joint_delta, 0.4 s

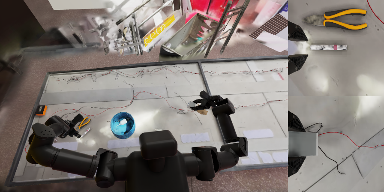R joints -16 -57 7 -89 -5 27 75, 473 -400 105, 26 49 -83, 88 -47 0, 48. L joints 23 120 -27 -100 69 20 -26, 278 577 55, 0 0 -100, -67 -75 0, 28. Camera -21 60 1229, 48 -3 -88, -5 -100 1

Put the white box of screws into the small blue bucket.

R502495494489496508504455 L500500500500500500500501
